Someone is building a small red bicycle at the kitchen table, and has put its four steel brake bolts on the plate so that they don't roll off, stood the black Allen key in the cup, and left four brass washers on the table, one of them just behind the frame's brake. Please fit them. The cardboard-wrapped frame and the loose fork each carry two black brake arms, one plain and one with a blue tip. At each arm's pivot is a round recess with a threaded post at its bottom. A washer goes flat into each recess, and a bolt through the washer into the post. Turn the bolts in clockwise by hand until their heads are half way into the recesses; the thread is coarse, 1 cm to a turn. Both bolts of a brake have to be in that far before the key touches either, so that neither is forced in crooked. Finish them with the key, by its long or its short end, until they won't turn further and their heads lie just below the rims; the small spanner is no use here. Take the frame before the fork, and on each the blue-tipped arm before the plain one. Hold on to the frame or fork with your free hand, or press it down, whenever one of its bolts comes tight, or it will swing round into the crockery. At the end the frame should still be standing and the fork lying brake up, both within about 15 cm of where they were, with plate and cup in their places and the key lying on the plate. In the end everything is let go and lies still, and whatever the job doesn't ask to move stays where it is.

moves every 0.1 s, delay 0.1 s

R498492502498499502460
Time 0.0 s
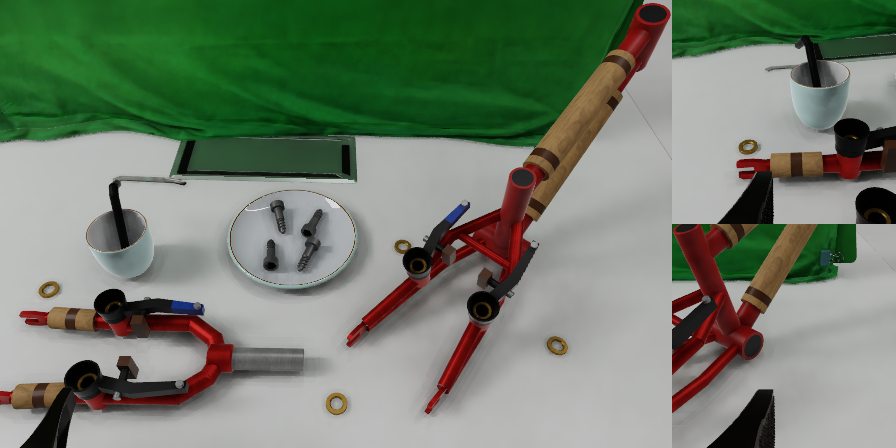C548 R594590291506522597600498494100 L440594291501526596600508497100

R495484504495498504460
R489468513490496509460
R483457521485495512463
R476452533482495514476
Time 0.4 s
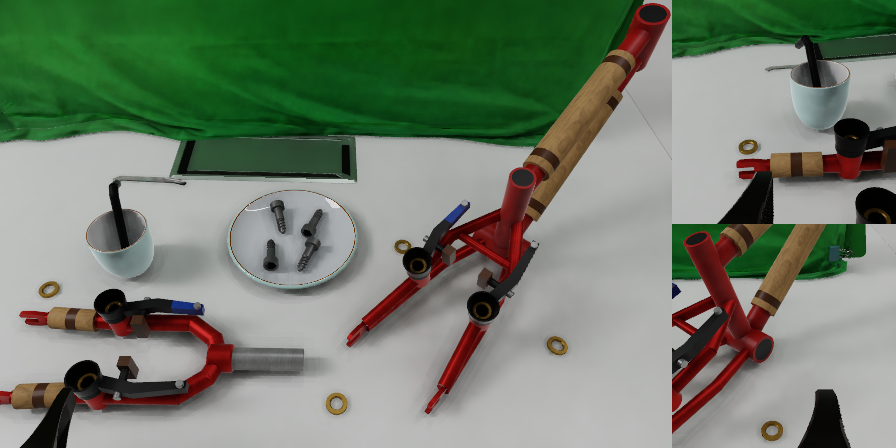C548 R592583293502529596600502497045 L440594291501526596600508497100

R472454542480496514492
R465463551478498513500
R462471557478500511500
R455483562479501508500
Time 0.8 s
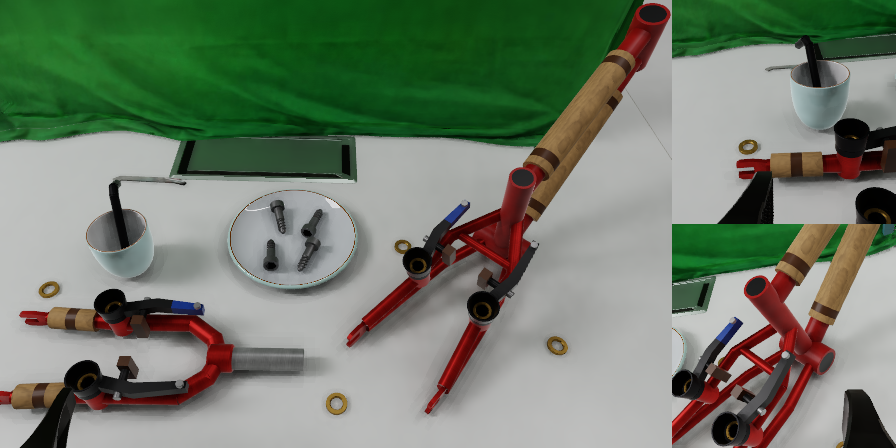C548 R581567308490549587598519500029 L440594291501526596600508497100

R449492565479501506500
R442504563480502504500
R440513559481503503500
R438526553482504501500
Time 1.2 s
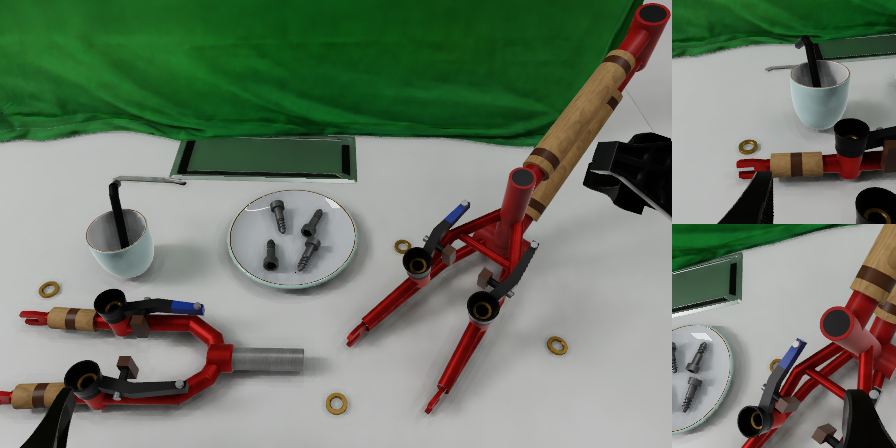C548 R562565330486568572596527493029 L440594291501526596600508497100

R437530547484505500500
R437538539486505499500
R438543533487506498500
R439549526489506497500
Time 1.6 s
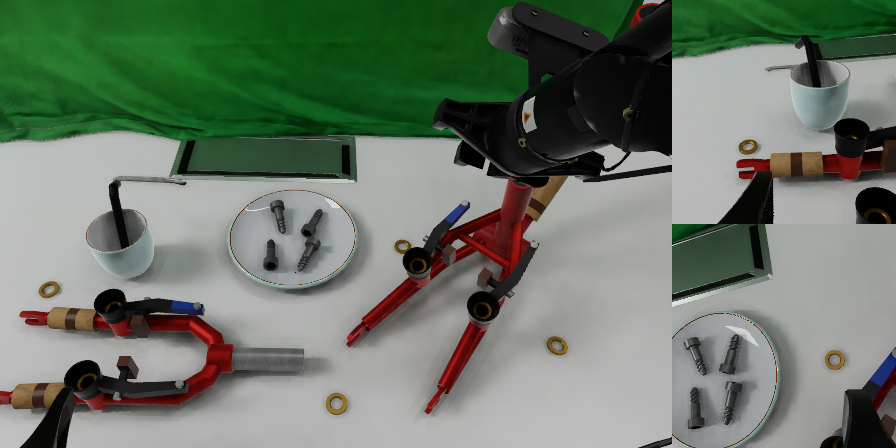C548 R540576345489580559595525484029 L440594291501526596600508497100

R440553521489506496500
R442559513490506495500
R443563507491506494500
R447566500492507494500
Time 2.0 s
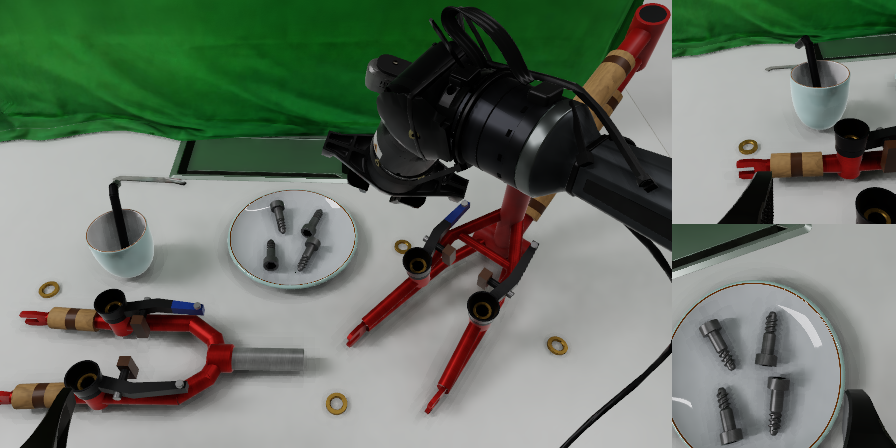C548 R518595352495587549595519476029 L440594291501526596600508497100

R451567496493507494500
R465554493495506494500
R477540493497505495500
R490519496499503497500
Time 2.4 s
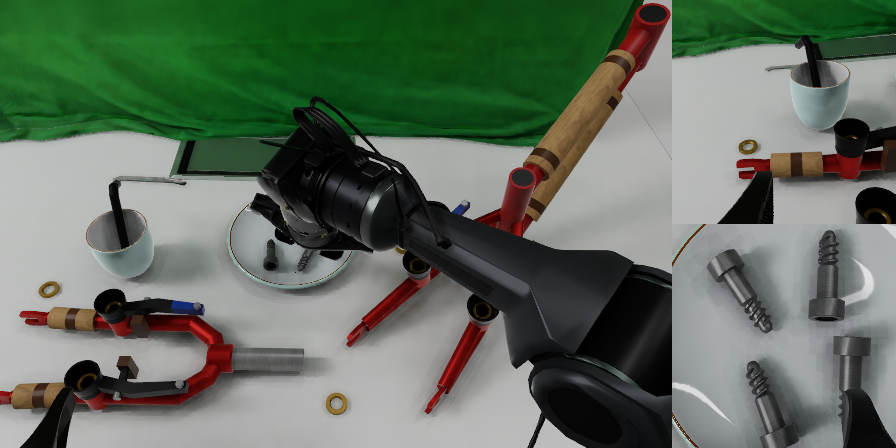C548 R502617350502591542594512469029 L440594291501526596600508497100

R499505500500502498500
R503499502
R503498502
R504499502
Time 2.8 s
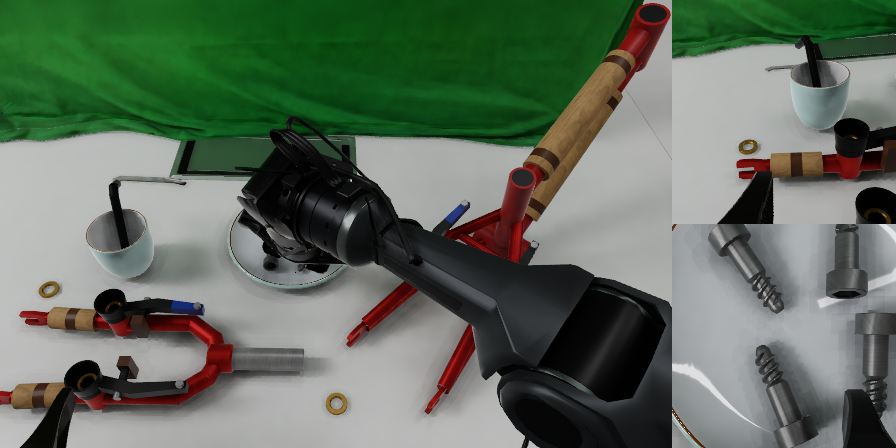C548 R499620349503591541594511467029 L440594291501526596600508497100

R504499502
R503500501
R502501501
hold
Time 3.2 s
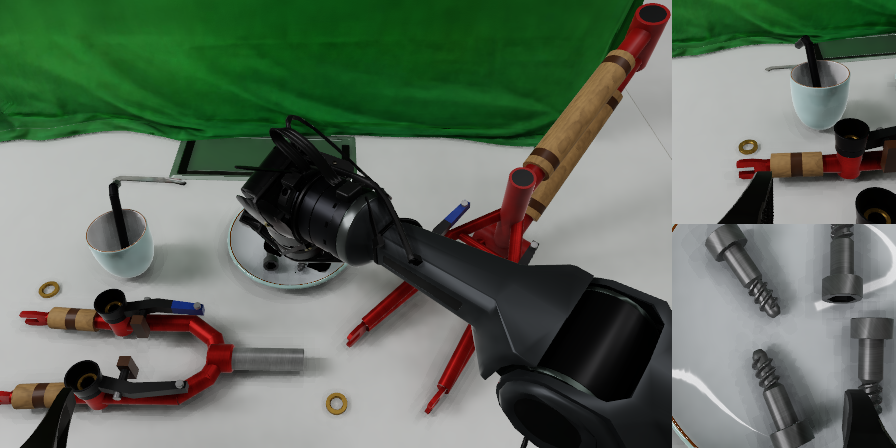C548 R500620349505591541594510467029 L440594291501526596600508497100

hold
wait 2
R500503503500502500500
R500507506
R500515510500504500500
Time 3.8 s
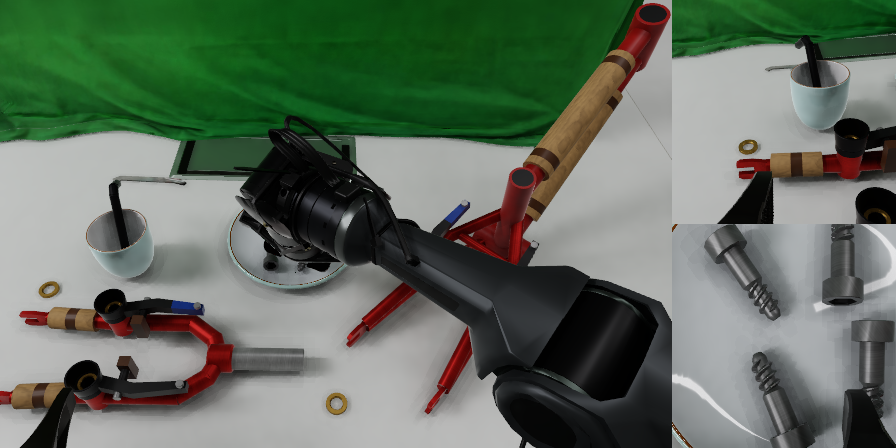C548 R500620350505591541594510467029 L440594291501526596600508497100

R501521513500504500500
R502519512500504500500
R503514508
R502507505
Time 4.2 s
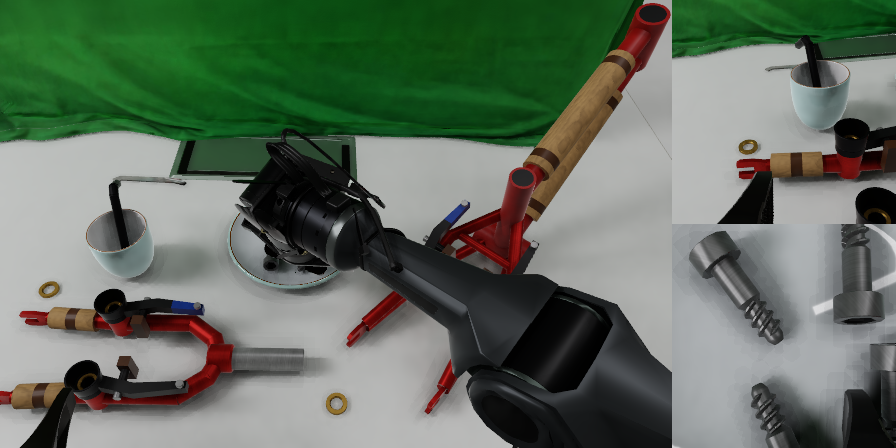C548 R500626353507591541593509464029 L440594291501526596600508497100

R501502503
R501502502
R501502501
R501502501
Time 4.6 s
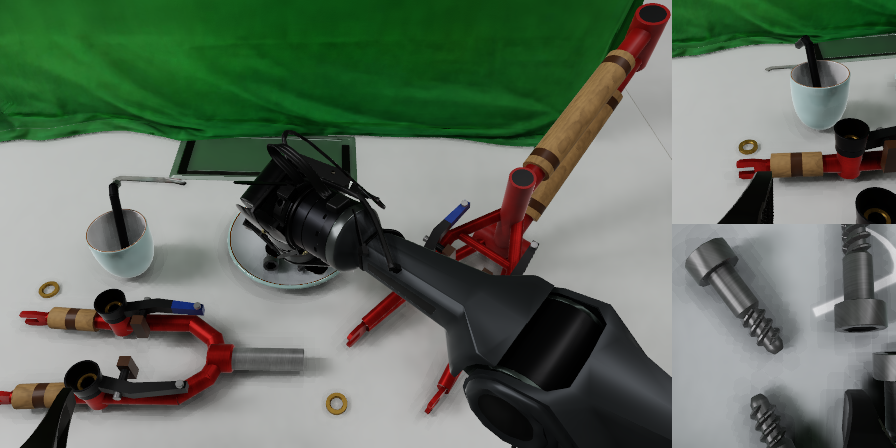C548 R500627354507591541592510463029 L440594291501526596600508497100

R501502501
R501502501
R501502501
R501502500
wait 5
R501501500500500499478
R501501500500500499478
R500501499500499500491
hold
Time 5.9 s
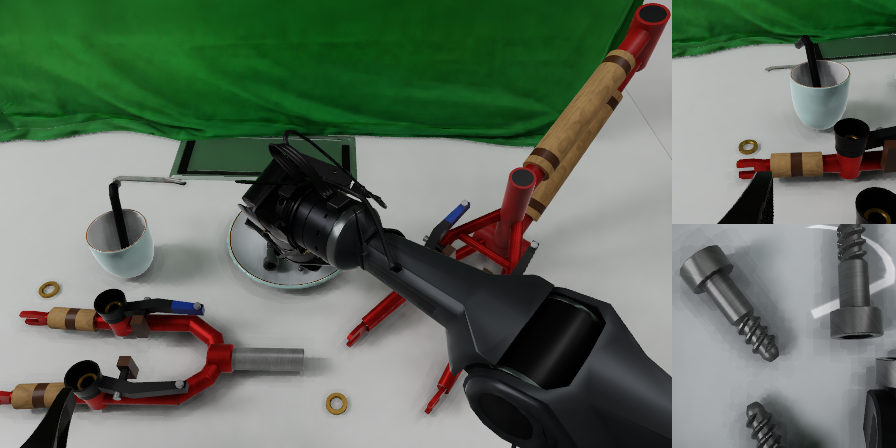C548 R500627354508591542592510463011 L440594291501526596600508497100

hold
hold
R499497498 L503492502498502501460
R499494497 L505484504495503503460
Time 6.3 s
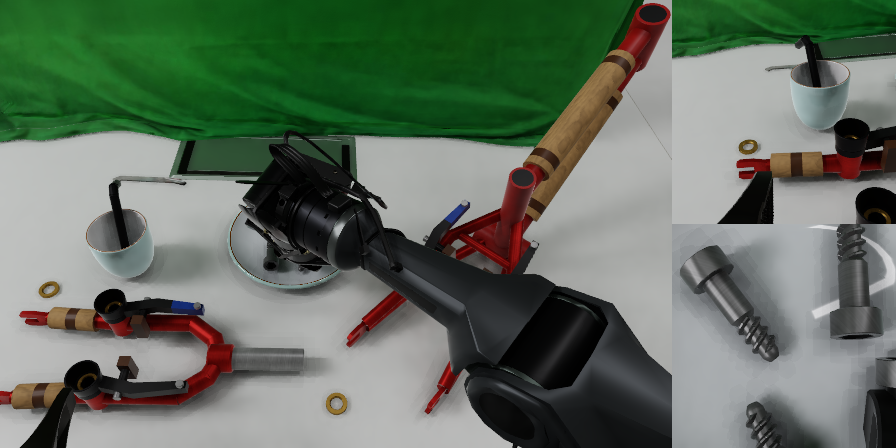C548 R500627354507591542592510463011 L440594292501527596600508497092

R500485496499499500490 L513467513490508506460
R500477495499497500490 L520453521487512508472
R508473495494488499490 L529448534485516508486
R514468497490479500490 L534450542484518509500
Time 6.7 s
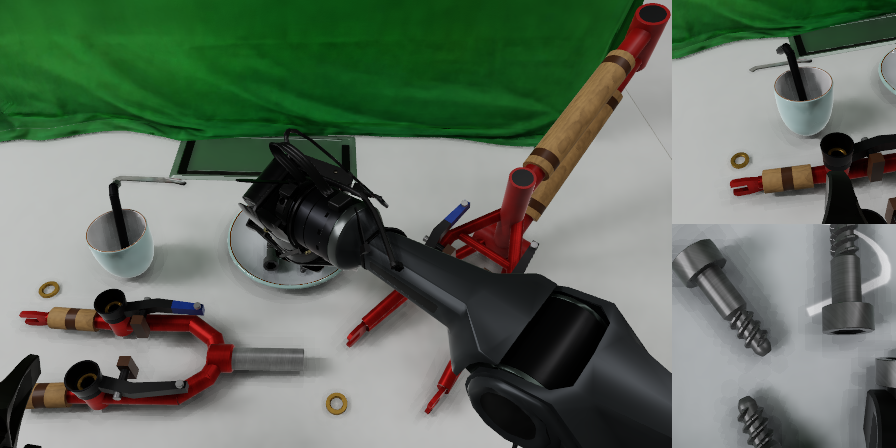C548 R501626353508592540593507464011 L444583296507539592598514486040

R523465501487467502490 L540459552483521509500
R529465502486459505490 L546467558483523508500
R528463502490454509490 L552479562485524507500
R525460501494452512490 L556488564486525506500
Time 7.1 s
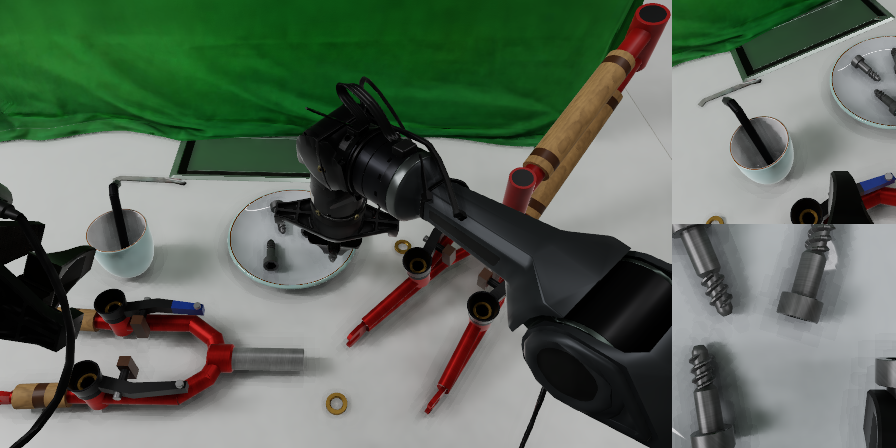C548 R510619352496597523600505497011 L456570314522557579590519461038

R521455500501451516490 L559500562487525506500
R518449502507451519490 L560508560488525505500
R518444503515453521490 L562518555489525504500
R517439505521456523490 L564524552490525503500
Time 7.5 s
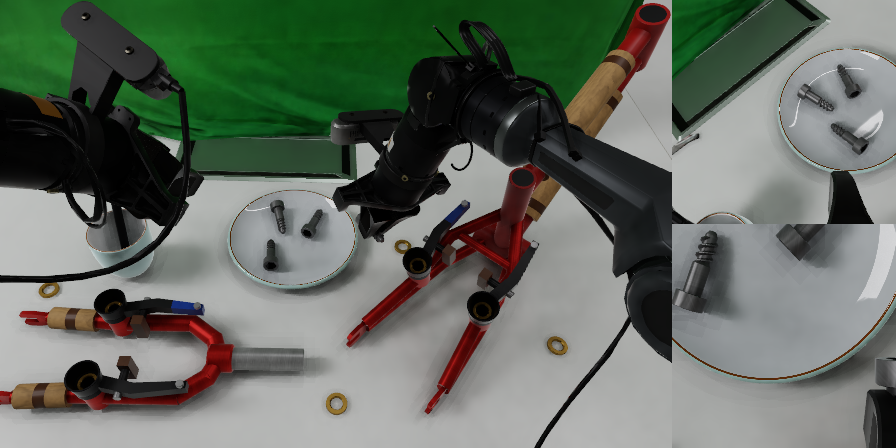C548 R520609352472596508586521547011 L474571336536572560574517435038

R518435507529459523490 L566534546491526502500
R519431510534462524490 L567541542492526501500
R522427511541466522490 L567547534492526500500
R524424511546469521490 L566551527493526499500
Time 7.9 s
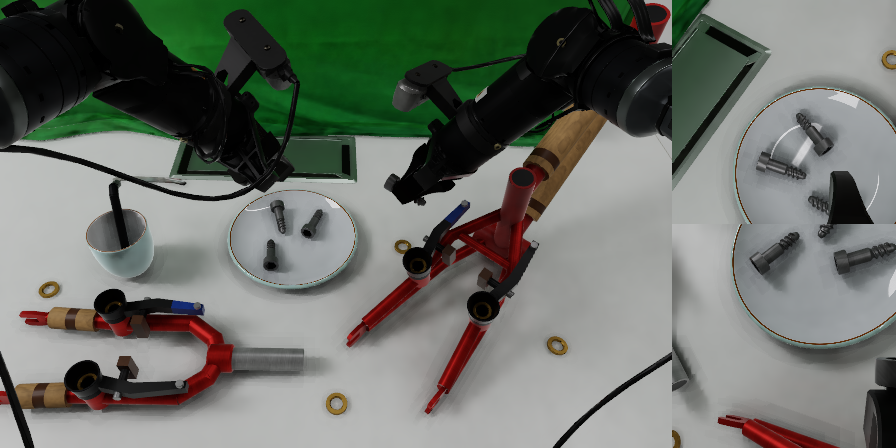C548 R528593354444582510549523584011 L495585353548579539552510415038

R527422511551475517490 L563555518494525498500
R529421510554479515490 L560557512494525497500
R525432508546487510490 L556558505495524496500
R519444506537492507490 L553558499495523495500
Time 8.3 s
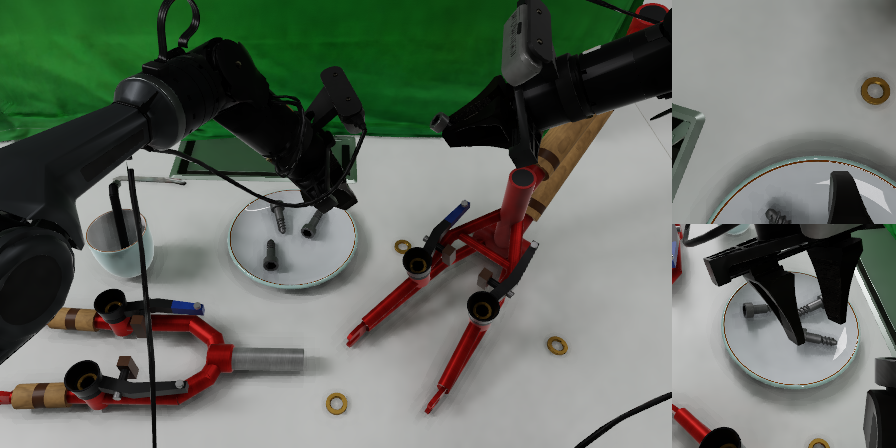C548 R539573357424559526521483596011 L514606361556581519528503404038

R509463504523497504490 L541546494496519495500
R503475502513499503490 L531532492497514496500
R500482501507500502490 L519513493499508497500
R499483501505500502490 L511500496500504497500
